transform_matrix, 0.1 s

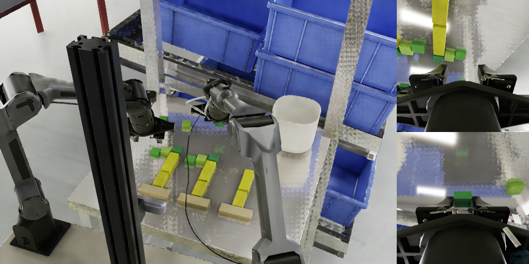R 501 -15 63, 55 11 -83, -19 98 1, 26. L 301 133 105, 41 11 -91, -25 97 0, 54. Camera -555 -334 887, 74 27 -62, 34 -94 -1
right matrix: -0.815 -0.186 0.548 0.501 -0.149 0.982 0.113 -0.015 -0.560 0.010 -0.829 0.063; gripper: 0.026
left matrix: -0.878 -0.252 0.406 0.301 -0.227 0.968 0.110 0.133 -0.420 0.005 -0.907 0.105; gripper: 0.054

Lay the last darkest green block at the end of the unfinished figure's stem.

right matrix: -0.811 -0.116 0.573 0.454 -0.096 0.993 0.064 -0.070 -0.577 -0.003 -0.817 0.067; gripper: 0.015
left matrix: -0.880 -0.259 0.397 0.310 -0.232 0.966 0.117 0.132 -0.414 0.011 -0.910 0.104
